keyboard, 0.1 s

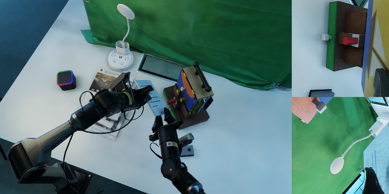R 63 784 291, -10 31 95, -70 65 -29, 36. L 3 744 340, 53 74 41, 69 -66 30, 4. Camera 1020, 0 91 42, 100 0 0

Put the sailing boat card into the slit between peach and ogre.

R> x4 L> x4
